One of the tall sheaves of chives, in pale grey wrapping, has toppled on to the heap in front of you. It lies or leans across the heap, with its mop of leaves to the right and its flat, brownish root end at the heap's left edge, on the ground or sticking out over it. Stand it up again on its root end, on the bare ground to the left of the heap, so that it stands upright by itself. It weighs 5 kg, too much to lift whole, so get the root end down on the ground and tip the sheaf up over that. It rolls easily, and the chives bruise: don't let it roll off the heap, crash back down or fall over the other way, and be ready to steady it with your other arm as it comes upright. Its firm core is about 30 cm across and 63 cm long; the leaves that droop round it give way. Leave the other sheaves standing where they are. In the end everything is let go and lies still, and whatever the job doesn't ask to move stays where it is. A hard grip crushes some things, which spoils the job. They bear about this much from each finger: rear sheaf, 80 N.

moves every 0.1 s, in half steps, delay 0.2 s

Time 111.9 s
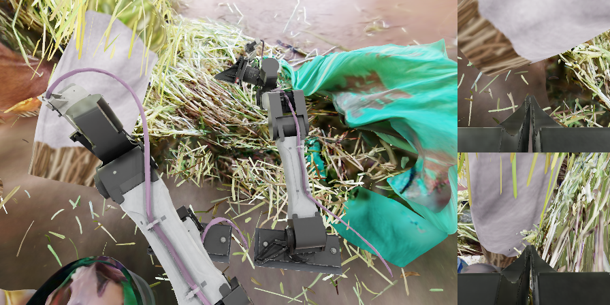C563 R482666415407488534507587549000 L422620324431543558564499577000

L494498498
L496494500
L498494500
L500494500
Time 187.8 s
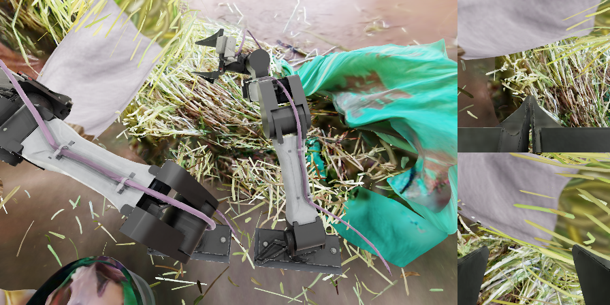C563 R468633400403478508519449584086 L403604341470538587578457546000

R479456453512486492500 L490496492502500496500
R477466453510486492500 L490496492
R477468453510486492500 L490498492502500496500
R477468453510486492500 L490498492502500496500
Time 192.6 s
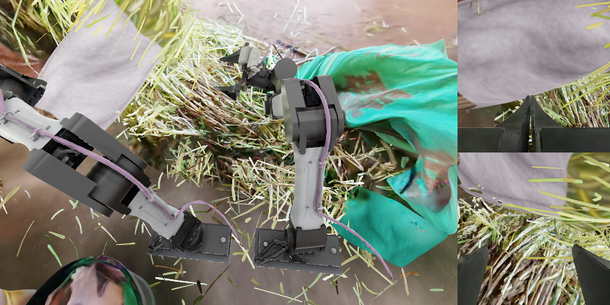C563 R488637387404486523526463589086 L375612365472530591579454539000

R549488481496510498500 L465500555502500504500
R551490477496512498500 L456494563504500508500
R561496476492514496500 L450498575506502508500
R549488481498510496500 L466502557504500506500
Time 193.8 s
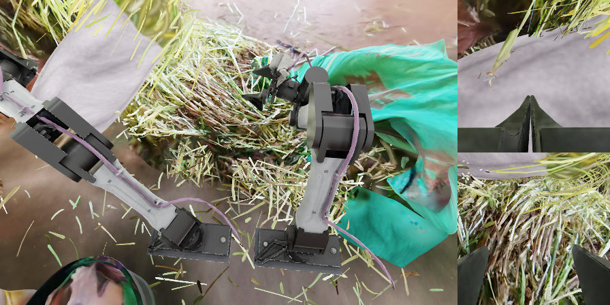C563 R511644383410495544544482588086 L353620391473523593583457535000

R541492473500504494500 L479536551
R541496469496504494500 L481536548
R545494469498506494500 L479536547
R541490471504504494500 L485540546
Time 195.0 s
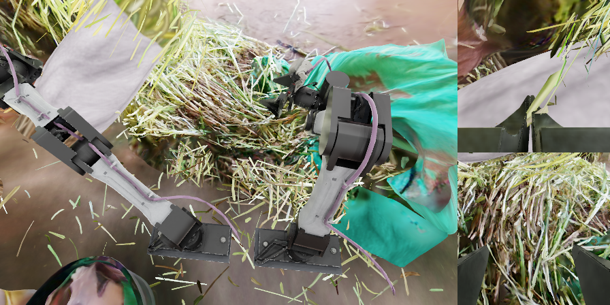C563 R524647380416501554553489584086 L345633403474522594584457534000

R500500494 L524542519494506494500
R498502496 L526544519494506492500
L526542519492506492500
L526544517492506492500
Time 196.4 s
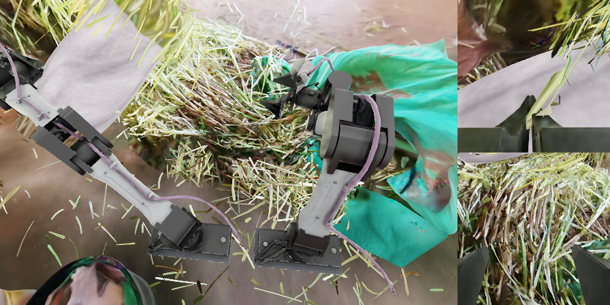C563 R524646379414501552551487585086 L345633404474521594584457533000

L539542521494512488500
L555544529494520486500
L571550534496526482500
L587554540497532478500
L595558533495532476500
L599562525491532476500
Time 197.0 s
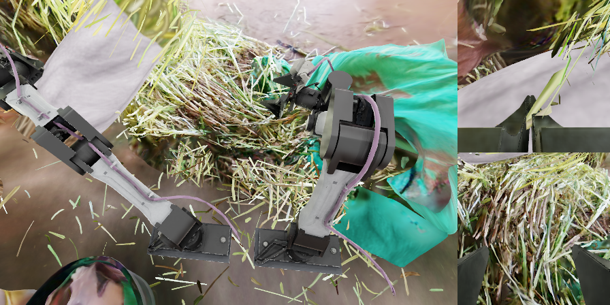C563 R524646379414501552551487585086 L345633404474521594584457533000

L610566515487532472500
L616570507485532472500
L620574505485532470500
L622576503483532470500
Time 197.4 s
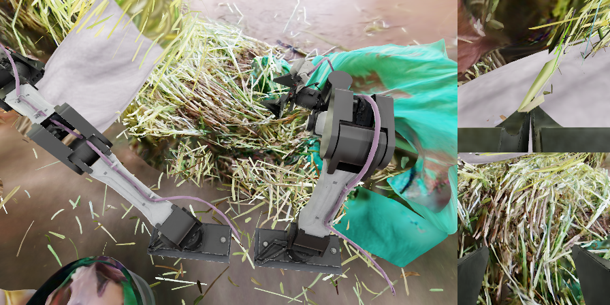C563 R524646379414501552551487585086 L348633401473523594584457534000

L626578497483532468500
L628578493483532468500
L630578487481532465500
L630582487481532465500
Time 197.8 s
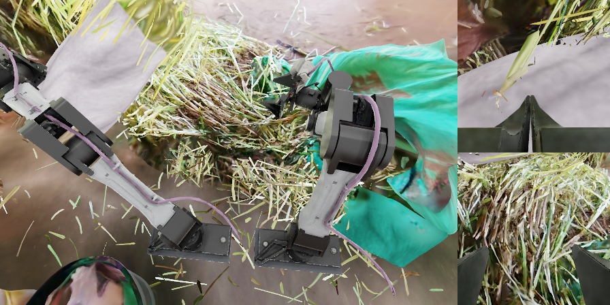C563 R524646379414501552551487585086 L353631396472527592583459537000

L618582501483532468500
L616586501485530470500
L618592495483530470500
L624588487481530469500
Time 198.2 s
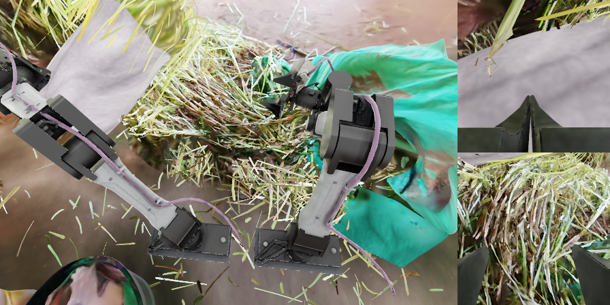C563 R524646379414501552551487585086 L358630390473531591583459539000

L624590485481528469500
L622592485481528471500
L622596485481528471500
L608594499483526472500
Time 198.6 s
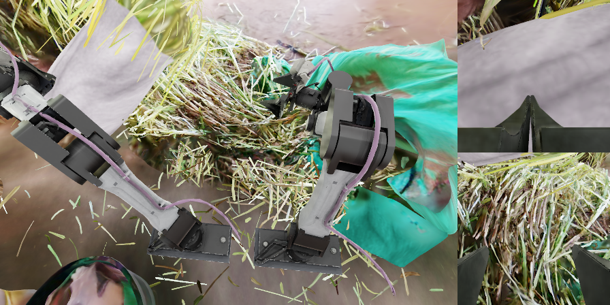C563 R524646379414501552551487585086 L365630383473536590582460540000

L610592497483526470500
L614594491483526468500
L622594483481526467500
L614594493483526466500
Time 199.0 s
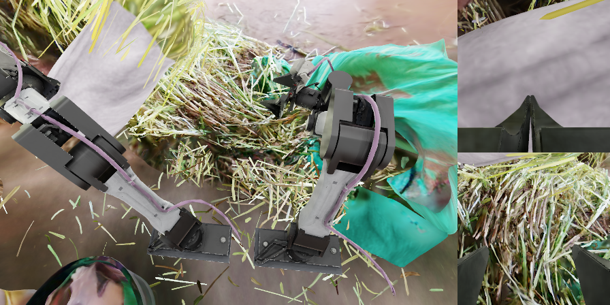C563 R524646379414501552551487585086 L369631378473538588583464542000

L610592497483526468500
L604592505485526466500
L606594501485526466500
L606594501485524466500
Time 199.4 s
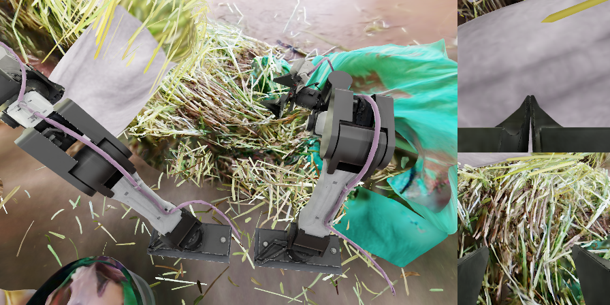C563 R524646379414501552551487585086 L374631374473542587584466542000

L606594501485524466500
L602594505485524464500
L600594507485524464500
L600594509487524464500
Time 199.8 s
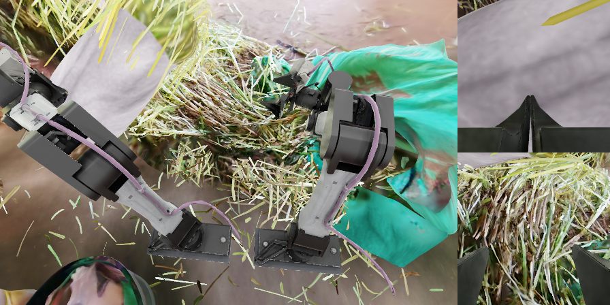C563 R524646379414501552551487585086 L376632371473543586584467543000

L602594505487524464500
L602596503485524464500
L602596505485524464500
L598596507487524462500
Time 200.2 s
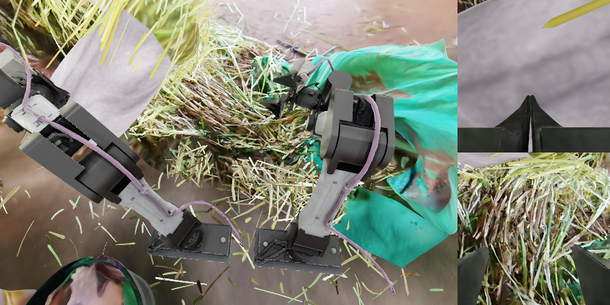C563 R524646379414501552551487585086 L378632370473544586585468543000

L596596509487524462500
L596596511487524462500
L596596511487522462500
L596596509487522462500
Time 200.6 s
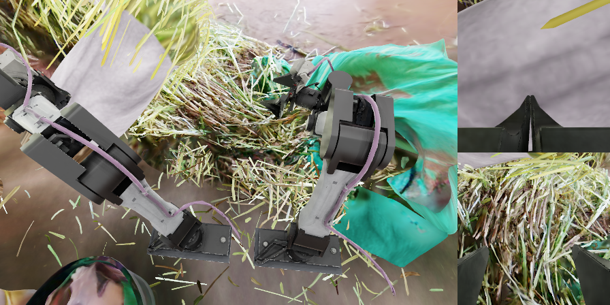C563 R524646379414501552551487585086 L378632370473544586585469543000

L596596511487522460500
L596596511485524460500
L596596511487524460500
L582584512487520466500
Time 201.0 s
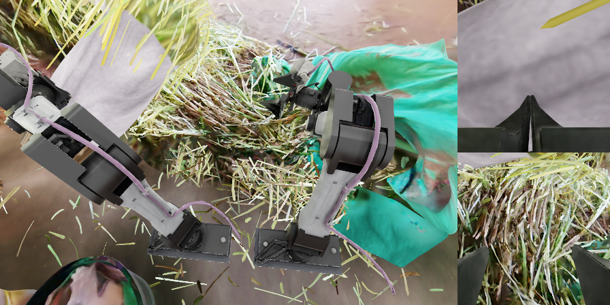C563 R524646379414501552551487585086 L378632370472544586585470543000

L570574516489518470500
L556566517491514474500
L546560519491512478500
L533552521492510482500
L521542523494508486500
L511532522496506490500
L503524522496502494500
L508526518496504492500
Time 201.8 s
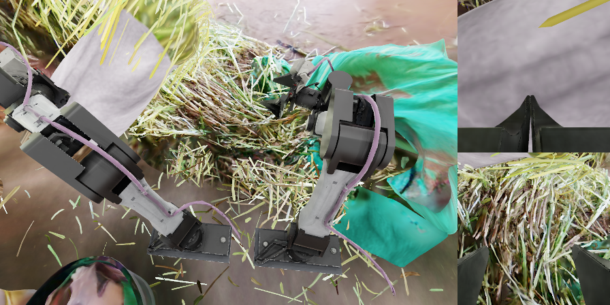C563 R524646379414501552551487585086 L377632371472543585585470543000

L512528514496504492500
L516528512496504492500
L516528510496504490500
L518530510496504490500
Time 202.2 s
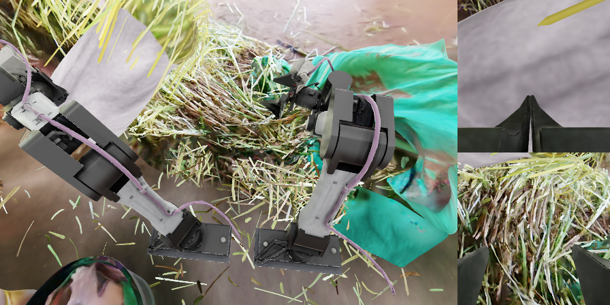C563 R524646379414501552551487585086 L376631372471543585585471544000

L518528510496504490500
L518530510496504490500
L518528510496504490500
L508494506498504492500
L496460502500502494500
L481446526504504492500
L467436549512506492500
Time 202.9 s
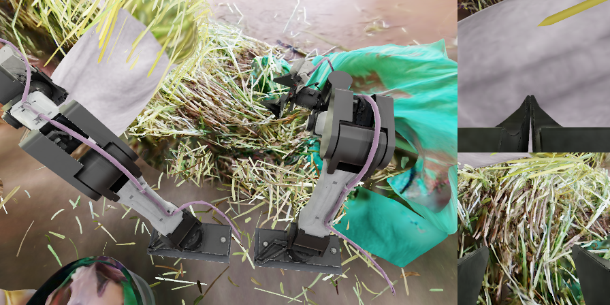C563 R524646379414501552551487585086 L376631371472546584584470545000

L461434555516504496500
L460432561520502495500
L454424569522500495500
L456426563522500497500
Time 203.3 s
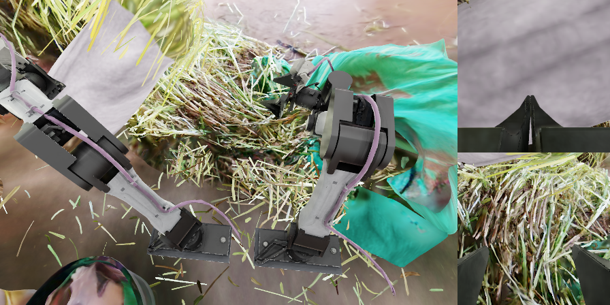C563 R524646379414501552551487585086 L372630379479548585582462542000

L462442567522500495500
L464452571520500495500
L468456565518500494500
L474470565518500494500
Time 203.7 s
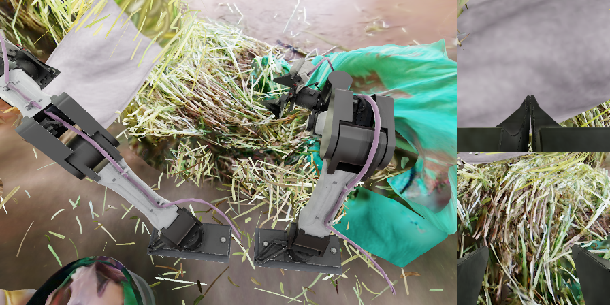C563 R524646379414501552551487585086 L367627391482543588580454538000

L474474569518498496500
L480484566516500496500
L495502546510500496500
L507520528506502496500
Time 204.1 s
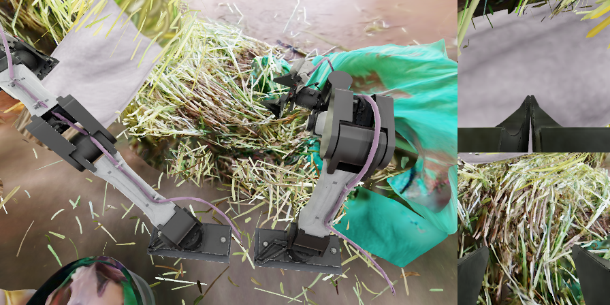C563 R524646379414501552551487585086 L362627401484539591579449535000

L513536526502504494500
L519556523498504492500
L519552521496504492500
L519550521494504492500
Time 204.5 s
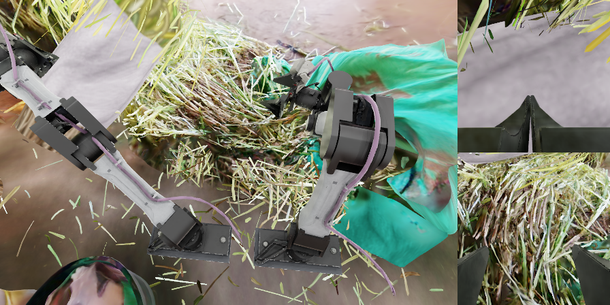C563 R524646379414501552551487585086 L362628403485535592578447533000

L519548521492502492500
L519548521492502492500
L524548519494506492500
L530550517494508490500
L534550515494510488500
L540550513492510486500
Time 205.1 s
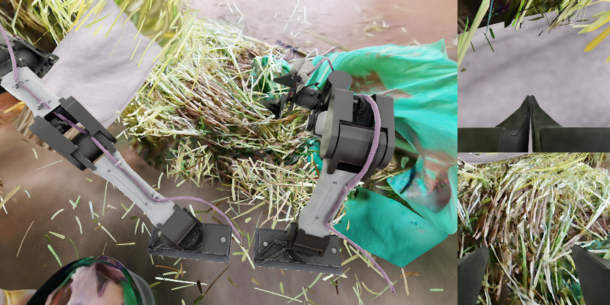C563 R524646379414501552551487585086 L362628403485534593579447532000

L546550507492510486500
L552548499490510488500
L560546490488510486500
L571546482486512486500
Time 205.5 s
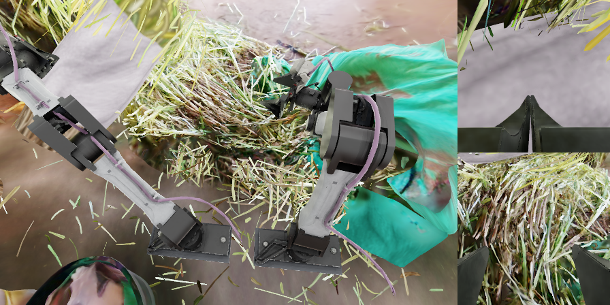C563 R524646379414501552551487585086 L362628402484533593579448532000

L575544474484512486500
L579544466484512488500
L583546464484512486500
L583544462484512488500
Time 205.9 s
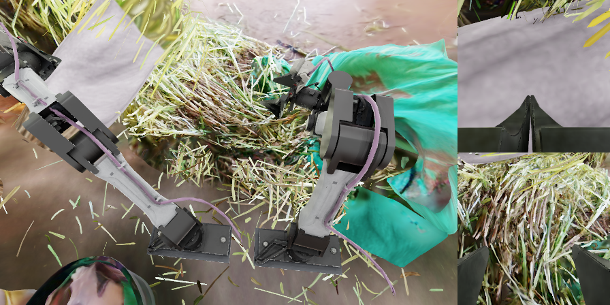C563 R524646379414501552551487585086 L367627397482536592579450535000

L583540460484512488500
L577532460486512490500
L565516460490510496500
L557502457492506502500
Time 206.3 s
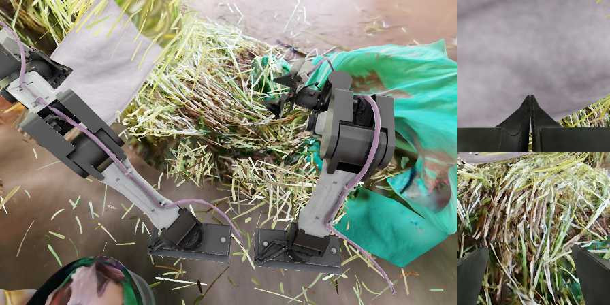C563 R524646379414501552551487585086 L377632390487544589577449537000

L551486455496504506500
L541466453500502512500
L529442451506500518500
L521424449507500522500
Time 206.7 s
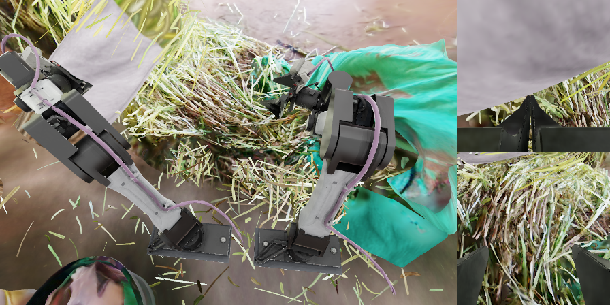C563 R524646379414501552551487585086 L389642383494553585575446539000

L519426448509498522500
L517434448507498522500
L517444446505496520500
L513446448505496522500
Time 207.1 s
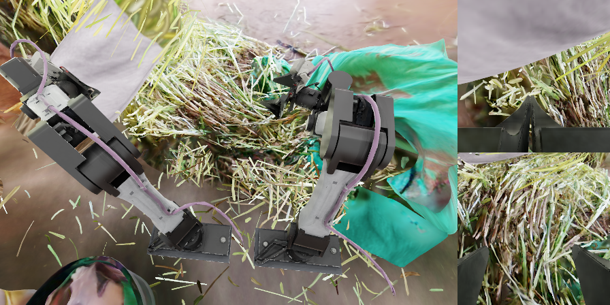C563 R524646379414501552551487585086 L397639375495554584577448538000

L511446446505494522500
L507448444505492522500
L506448442505492522500
L504452442505492522500
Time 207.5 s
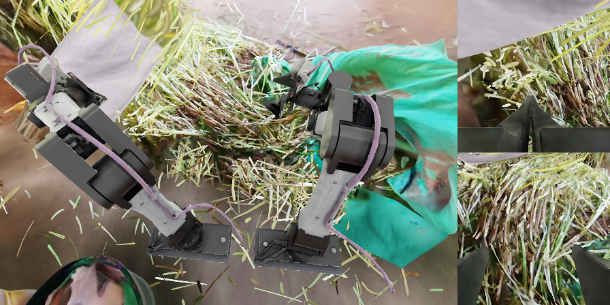C563 R524646379414501552551487585086 L404638368494555583579451537000

L501454444505492524500
L501456446505490524500
L493456458505490522500
L489458462505492520500
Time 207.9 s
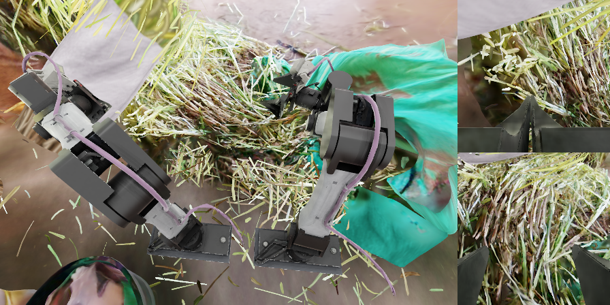C563 R524646379414501552551487585086 L409637360492555583581455538000

L489462466506492518500
L491466464504492518500
L489462470506492518500
L485460474506492518500
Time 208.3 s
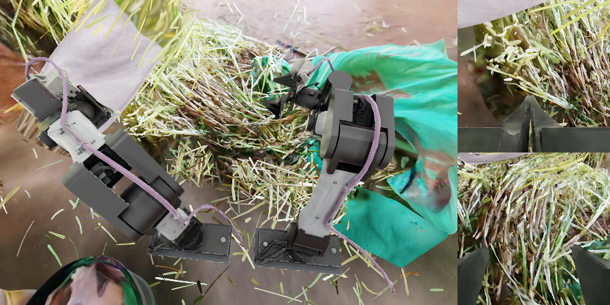C563 R524646379414501552551487585086 L412637356490556582581457539000

L485462474506492518500
L487464474506492518500
L487464474506492518500
L485464476506492516500
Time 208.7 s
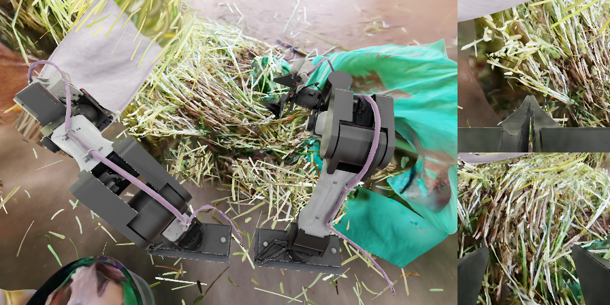C563 R524646379414501552551487585086 L414637353489556582582459539000

L480464481506492516500
L478464485506492514500
L478464487506492514500
L476464487508492514500
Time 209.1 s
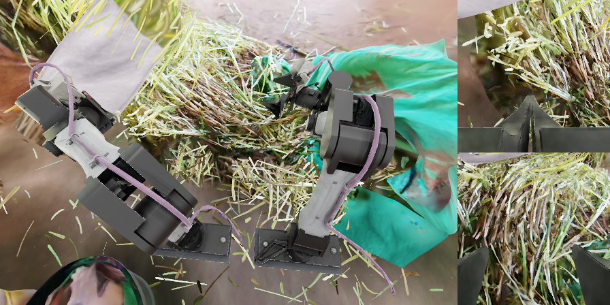C563 R524646379414501552551487585086 L415637352489556582583459539000

L476464489508492514500
L476464489508492514500
L480468493506494514500
L486478498504496510500
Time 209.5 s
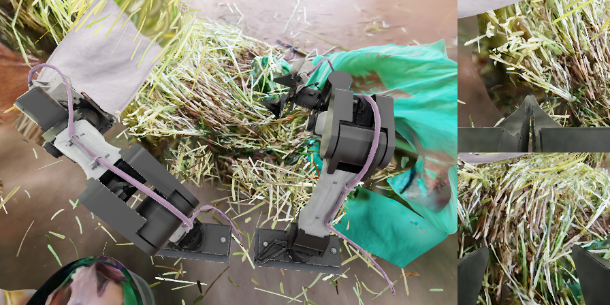C563 R524646379414501552551487585086 L413635351486555583583461540000

L490488500502498506500
L494492502
L496492502
L498494502
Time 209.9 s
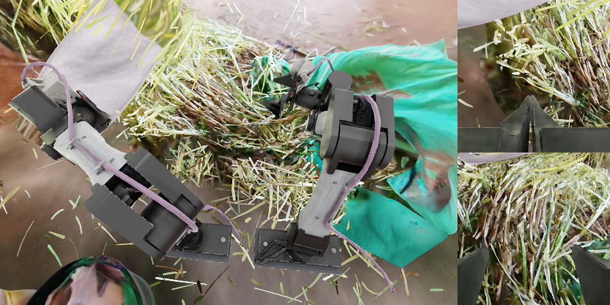C563 R524646379414501552551487585086 L412634350483553583583463541000

L498494502
L498494502
L498494502
L498494502
L498494502
L498494502
L498494502
L500494502
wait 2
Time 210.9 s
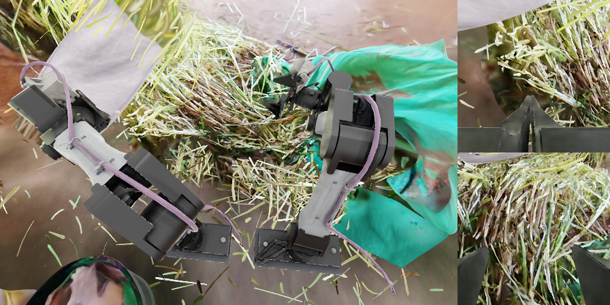C563 R524646379414501552551487585086 L412633350482553583584464541000

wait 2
L478486513504498500500
L453472527510498500500
L435466536512498500500
L457494525506500492500
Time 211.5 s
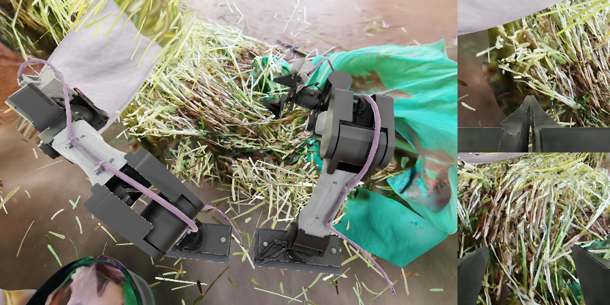C563 R524646379414501552551487585086 L408628352479549585585466540000

L463498527506502490500
L455490535510502490500
L441478542512500492500
L463494529508500490500
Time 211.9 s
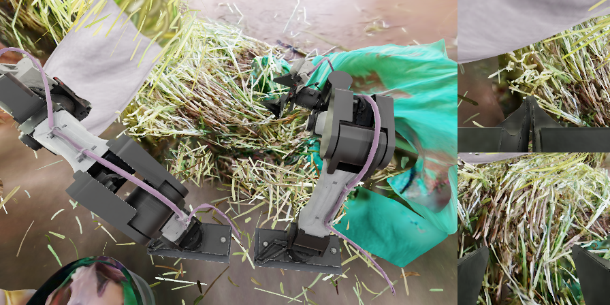C563 R524646379414501552551487585086 L398623357478544587585466540000

L463500533508502490500
L453498541510502490500
L439496550510500490500
L461510533506500488500
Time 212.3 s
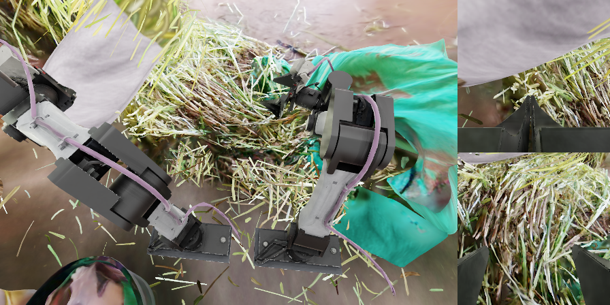C563 R524646379414501552551487585086 L390618362476538589586465538000

L461514537506502488500
L453512545508502490500
L438510556510500490500
L461522539504500488500
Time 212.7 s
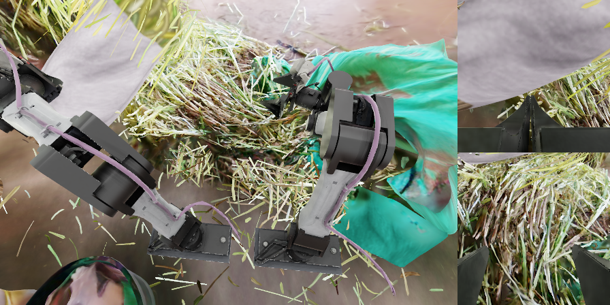C563 R524646379414501552551487585086 L381615369476533591586463536000

L463528543504502486500
L457526553506502490500
L446528565506502490500
L467538547502502488500
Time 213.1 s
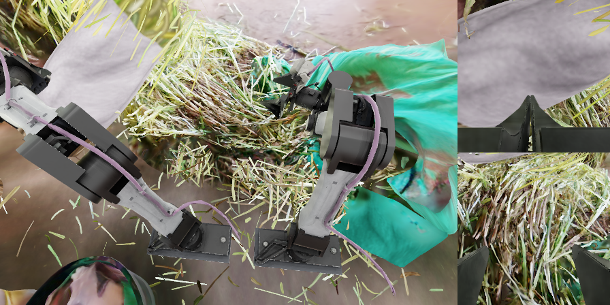C563 R524646379414501552551487585086 L372613376474528592586462535000

L467542549502502488500
L460538559504502490500
L450538573506502490500
L472548557502502488500
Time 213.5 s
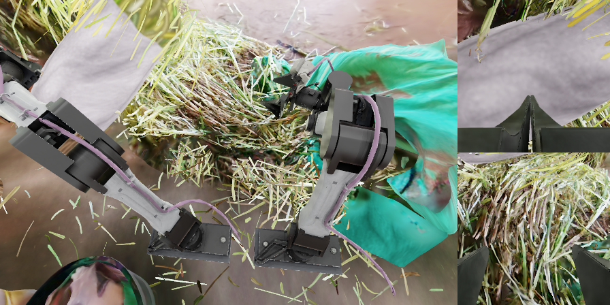C563 R524646379414501552551487585086 L363614382473525593585461535000

L474556557500502488500
L466552565500502490500
L454554575502500492500
L473564555498500488500
